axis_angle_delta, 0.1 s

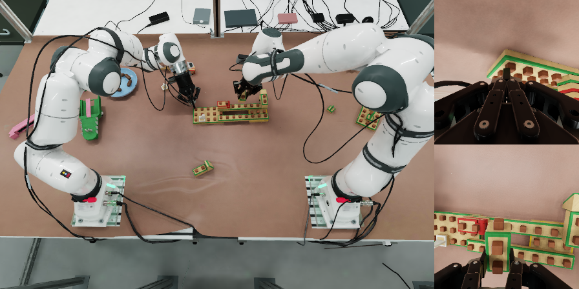R 421 -125 136, -5 23 -97, 7 -97 -23, 32. L 433 117 40, -61 -31 -73, 46 -89 -1, 0. Camera -268 -27 1087, 42 2 -91, 0 -100 -2

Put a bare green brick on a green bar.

right position: 1.1 -0.2 -0.3; rotation: -0.07 -0.52 -0.85 1.8; gripper: 0.0
left position: -0.1 -0.2 -2.1; rotation: 0.32 -0.04 0.95 1.5
